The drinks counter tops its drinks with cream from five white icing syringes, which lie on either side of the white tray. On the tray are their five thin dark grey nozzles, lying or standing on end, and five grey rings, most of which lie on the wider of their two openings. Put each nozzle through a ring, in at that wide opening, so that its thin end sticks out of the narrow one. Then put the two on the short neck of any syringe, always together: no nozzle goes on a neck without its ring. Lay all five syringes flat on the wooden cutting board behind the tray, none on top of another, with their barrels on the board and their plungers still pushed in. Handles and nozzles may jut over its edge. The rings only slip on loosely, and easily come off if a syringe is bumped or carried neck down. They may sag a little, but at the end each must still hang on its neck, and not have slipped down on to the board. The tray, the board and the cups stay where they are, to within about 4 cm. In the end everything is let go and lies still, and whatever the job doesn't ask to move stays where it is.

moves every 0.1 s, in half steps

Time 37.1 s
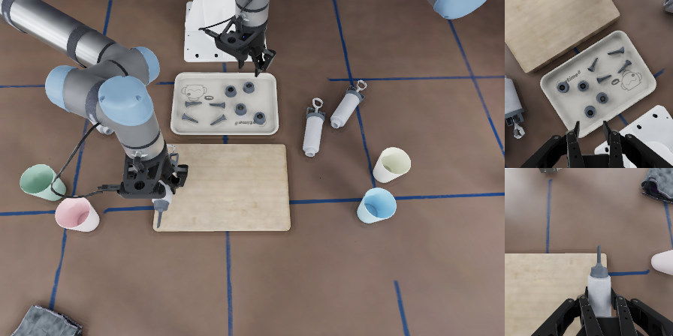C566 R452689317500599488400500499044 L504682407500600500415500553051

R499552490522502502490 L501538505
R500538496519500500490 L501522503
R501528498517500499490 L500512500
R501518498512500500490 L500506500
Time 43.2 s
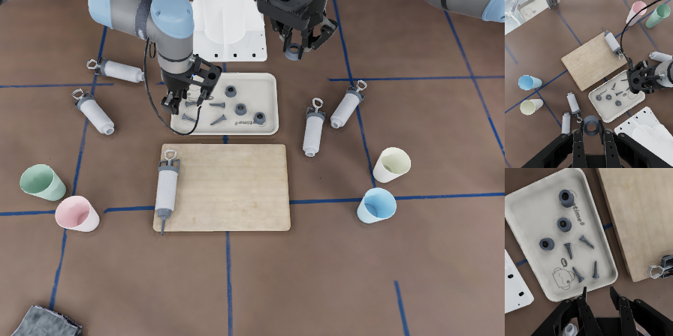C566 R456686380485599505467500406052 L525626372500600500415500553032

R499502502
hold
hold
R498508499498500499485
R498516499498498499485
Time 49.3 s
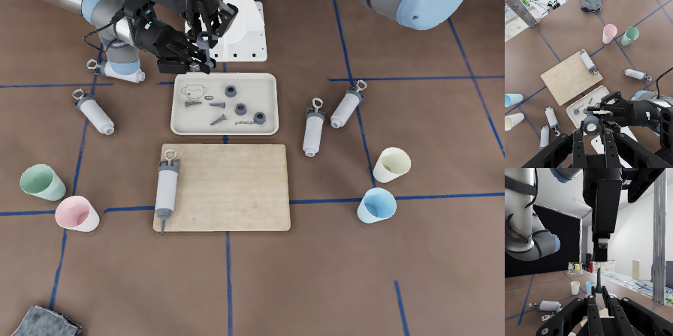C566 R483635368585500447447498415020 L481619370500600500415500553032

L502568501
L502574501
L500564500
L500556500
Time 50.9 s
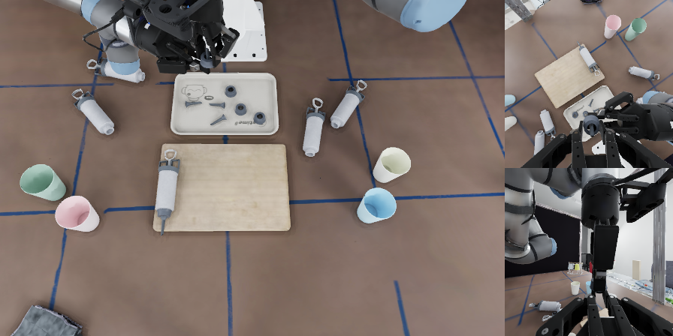C566 R483635368585500447447498415020 L482631370500600500415500553040

L498472499500500500506
L495464497
L498468496
L498474496
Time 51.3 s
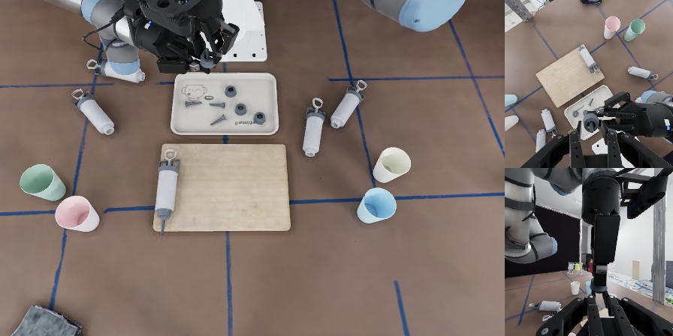C566 R483635368585500447447498415020 L482628370501600501415500553043

L499482497
L498488499
L498490499
L498492499
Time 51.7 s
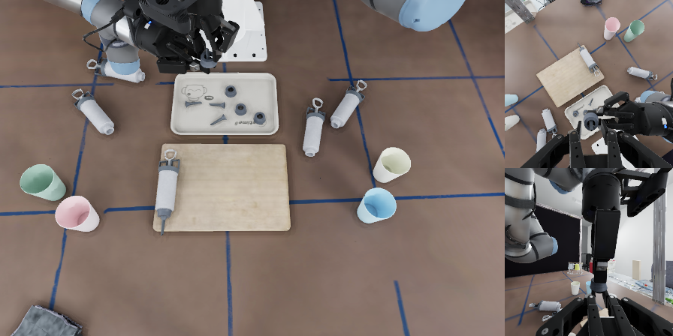C566 R483635368585500447447498415020 L481627370501600501415500553043

L498492499
L498494499
hold
hold
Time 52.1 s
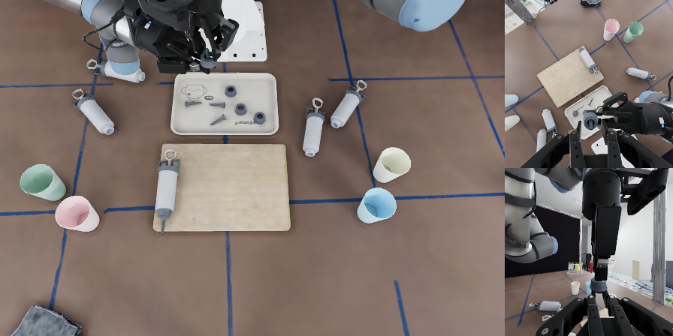C566 R483635368585500447447498415020 L481626370500600500415500553043

hold
hold
L500502500500500500460
L500502500500500500460
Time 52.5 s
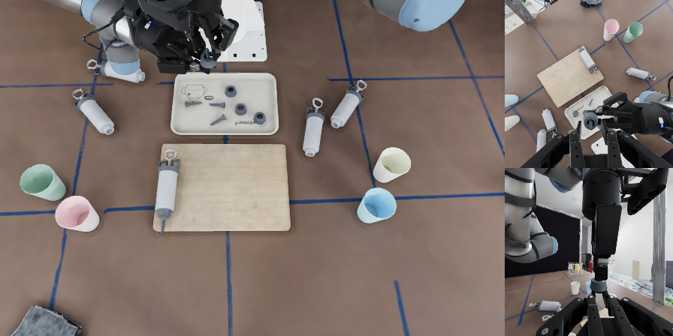C566 R483635368585500447447498415020 L481626370500600500415500553043

L500502500500500500460
hold
L500502500500500500474
L500502500500500500489
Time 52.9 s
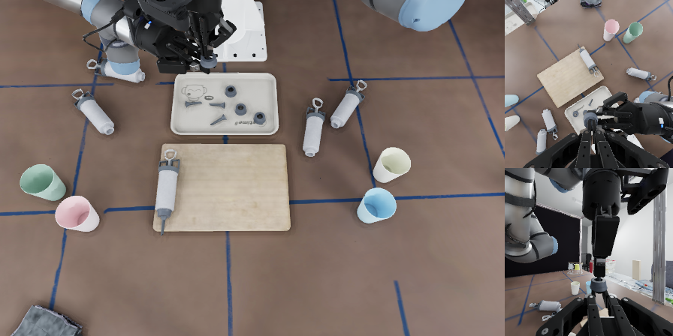C566 R483635368585500447447498415020 L481626369500600500415500553006

L500502500500500500495
L500502500500500500495
L500502500500500500495
hold
R500498500500500500514 L500500500
R500498500500500500506
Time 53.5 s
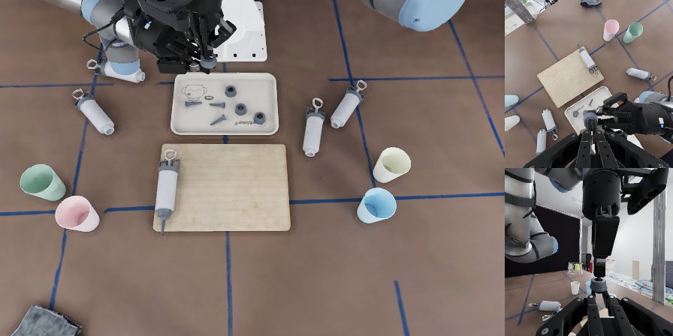C566 R483635368585500447447498415020 L481626369500600500415500553006

R500498500500500500506
R500498500500500500506
R500498500500500500505 L502490501
R500498500500500500495 L502480501
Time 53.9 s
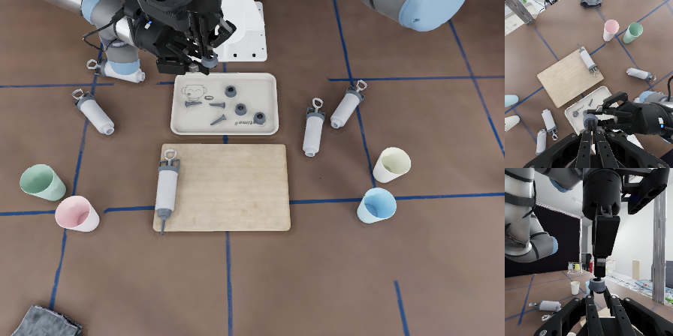C566 R483635368585500447447498415026 L481626370500600500415500553006

L502458501
L500434500
L500418500
R500498500 L500408500
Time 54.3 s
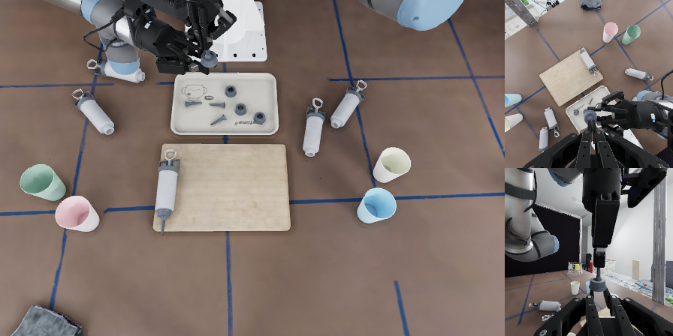C566 R483635368585500447447498415025 L481620370500600500415500553006

R492504505 L501402503
R484510511 L502398504
R459524522503500502500 L505414510
R437538535504500505500 L510430515
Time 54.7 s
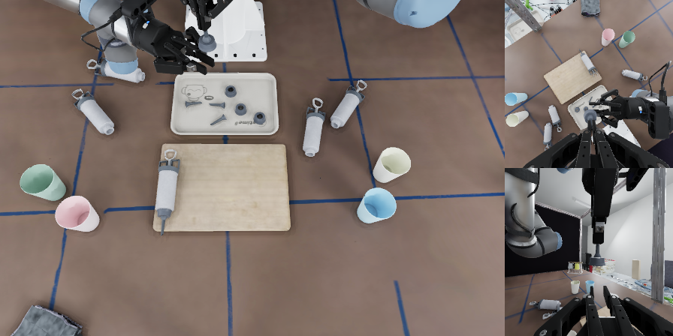C566 R481636369585500447447498415025 L482609370500600500415500553006

R405554534518500520500 L508452514
R379564530531500535500 L505470510
R350578520550504553500 L503482507
R327586513566506570500 L502490504
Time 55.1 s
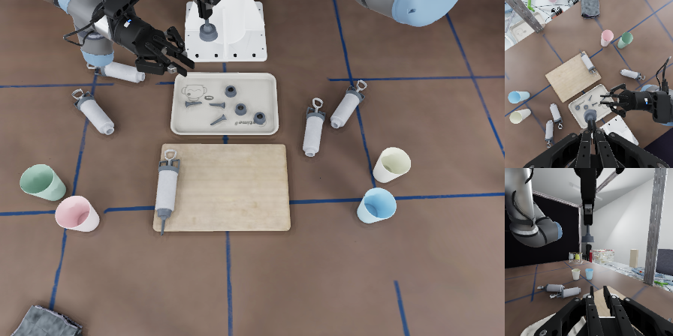C566 R467643373584517448447501415025 L482604372500600500415500553006

R308592506574510582500 L502494501
R294596502581512591500 L500496500
R284598503582516596500
R276598504583520599500
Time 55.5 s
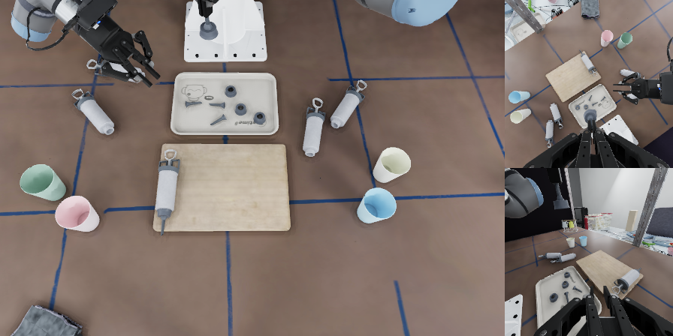C566 R445655373567561458443507418025 L483604372500600500415500553006

R275596505582522600500
R273594506579524601500
R286586507573524595500
R302580507568524589500
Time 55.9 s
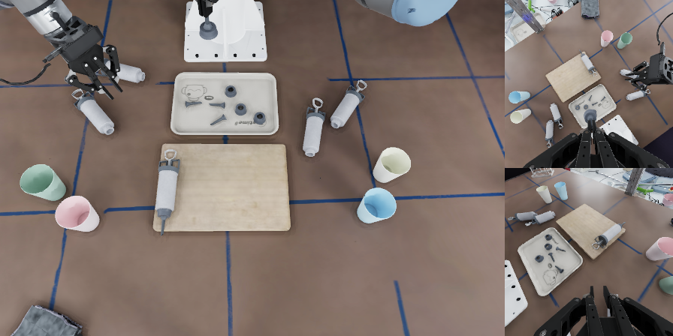C566 R418668373530593479433505426025 L482604372500600500415500553006

R342580508555520572500
R378582506542516558500
R418574505528512538500
R448568501518508525500
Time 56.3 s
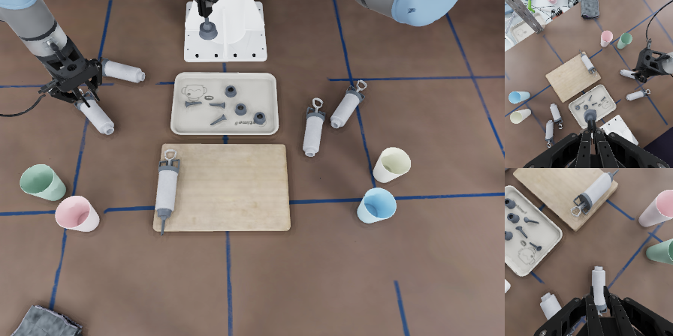C566 R402677374504600496427501432025 L482604372500600500415500553006

R471548501509504512500
R486532501505502508500
R493518500
R497510501
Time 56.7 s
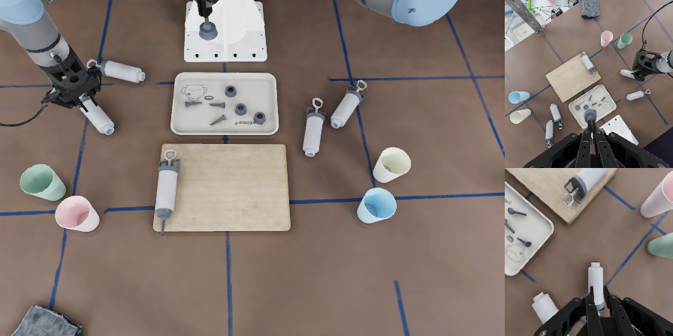C566 R399681374500600499426499433025 L482604372500600500415500553006

R500506500
R500506500
R500504500
hold
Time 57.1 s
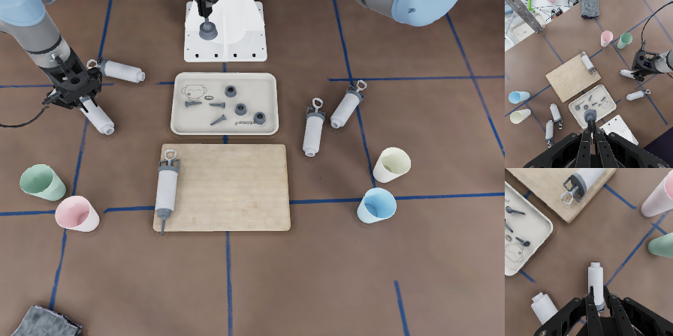C566 R399682374499600500426499433025 L482604372500600500415500553006

hold
hold
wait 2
R500498500500500500538
R500498500500500500538
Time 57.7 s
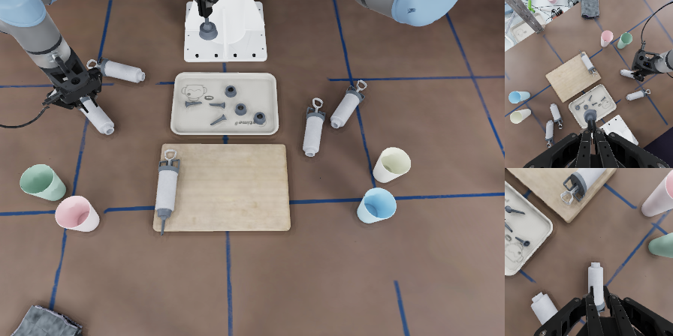C566 R399682374499600500426499433025 L482604372500600500415500553006

R502508501500500500538
R502518501500498500538
R502546501498498499528
R503572499498498499512
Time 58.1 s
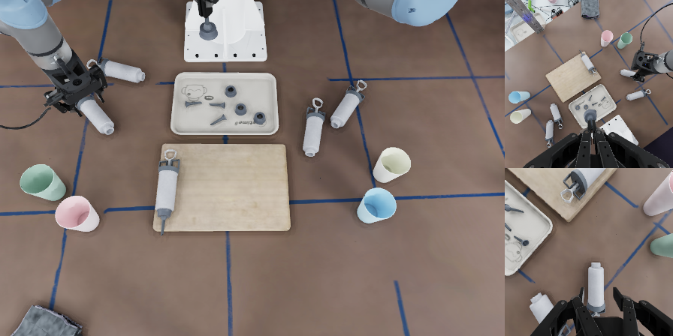C566 R399684374499600500427499432063 L482604372500600500415500553006

R501592498
R501604498
R500592500
R500576500
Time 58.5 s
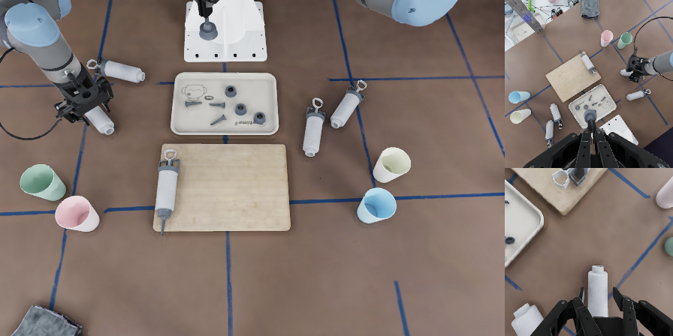C566 R399695374500600499427499432063 L482604372500600500415500553006

R500552500
R500532500
R501518498
R501508498
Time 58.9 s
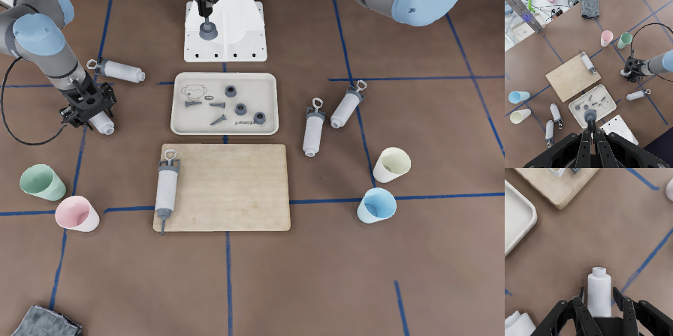C566 R399700374500600499427499432063 L482604372500600500415500553006

R501504498
hold
hold
hold
hold
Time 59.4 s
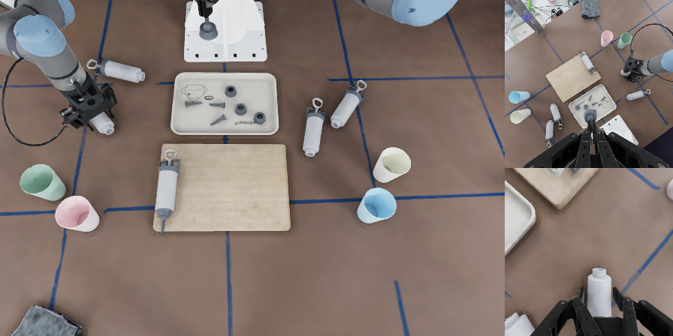C566 R399701373500600499427499432063 L482604372500600500415500553006

R500498500500500500460 L500504500
R499498502500500500460 L500510500
R499498502500500500460 L500510500
R499498502 L501508498
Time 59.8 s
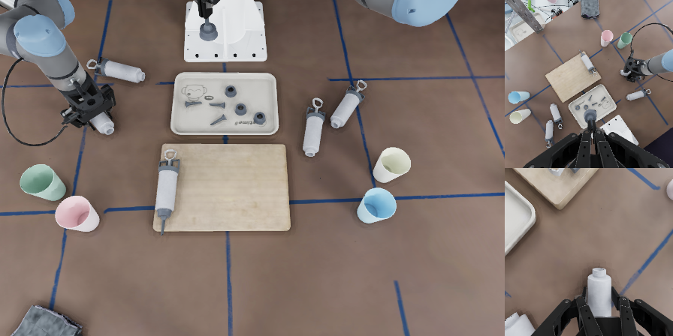C566 R399701373500600499427499432049 L482604372500600500415500553006

R500498500500500500460 L501504498
R499498502502500501460
R500490500502500501460
R500480500500500500460
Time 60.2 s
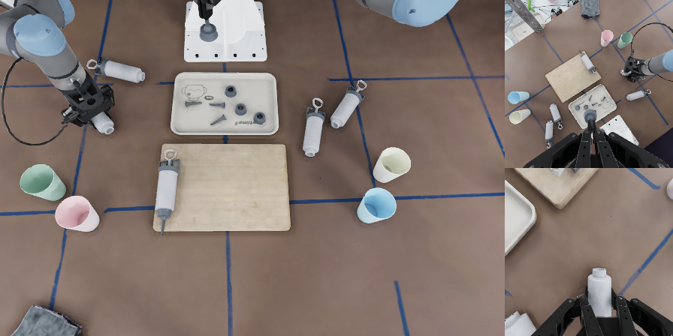C566 R399700374500600499427499432044 L482605372500600500415500553006

R501448498
R501418498
R511380497496500495490
R523350497495498490490
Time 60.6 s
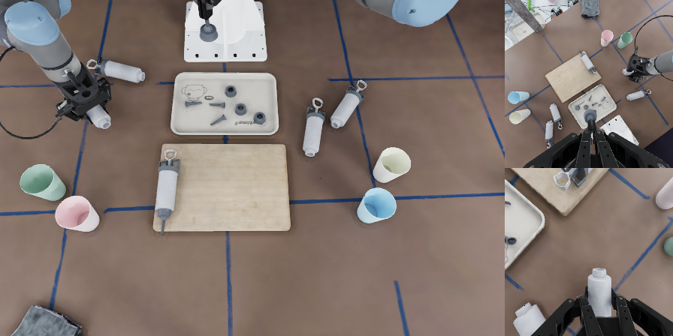C566 R400691374500600499427499432044 L482605372500600500415500553006

R557344494483496474490
R588346492475492460490
R634360487459488440490
R670372485447486424490
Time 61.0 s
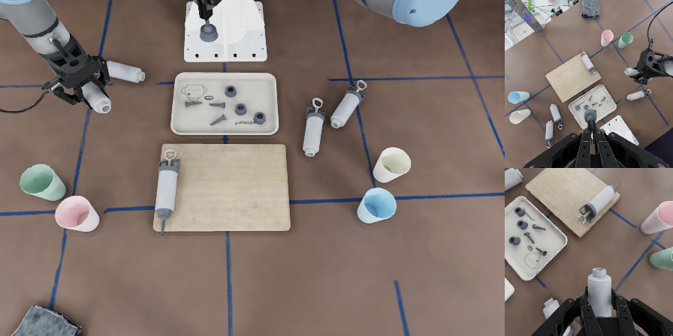C566 R409673373515598489429503429044 L483605372500600500415500553006

R698380485439484415490
R714382486433482406490
R721380485429484404490
R721382485428484403490
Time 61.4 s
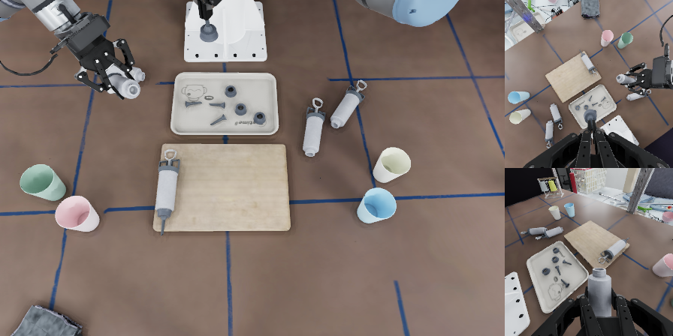C566 R435660370551579467438508422044 L483605372500600500415500553006

R723380486425488404490
R720382487424490405490
R703390489427492412490
R687398491433494418490
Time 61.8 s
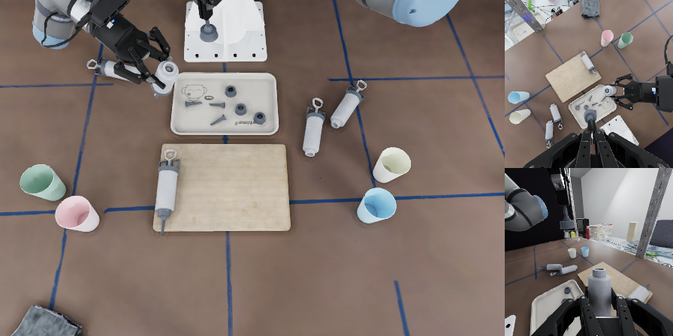C566 R462646369578540451445505417044 L483605372500600500415500553006

R657414491442498430490
R634426494450498440490
R601444495462500454490
R574460498473500467490
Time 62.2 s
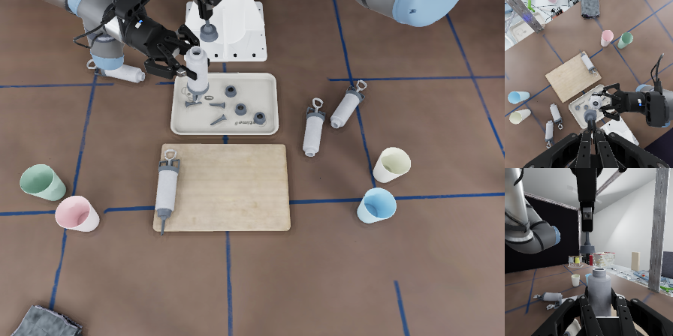C566 R479636368585507447447501415044 L483605372500600500415500553006

R546474497482500480490
R527486498491500488490
R514494499494500494490
R507498500
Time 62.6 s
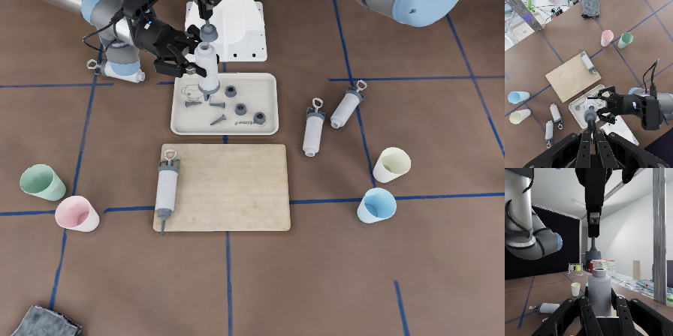C566 R483634368585499447447500415044 L483605372500600500415500553006

R504500500
hold
hold
hold
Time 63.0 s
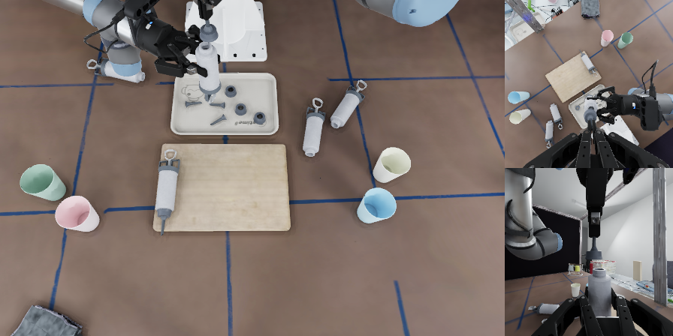C566 R484634368585498447447499415044 L483605372500600500415500553006

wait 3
L497510498
L492518493
L487526490
L487532487
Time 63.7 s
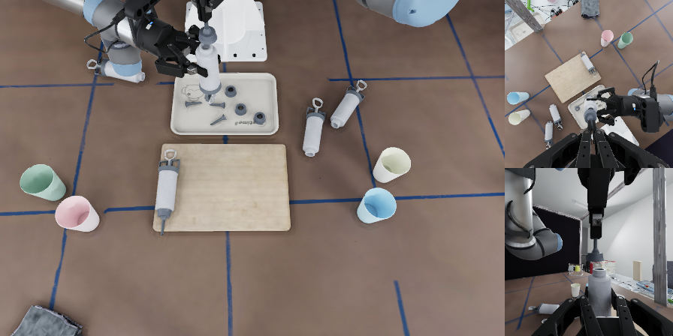C566 R484634368585498447447499415044 L482606371500600500415500553006

L488536488
L492536493
L492534493
L491530492
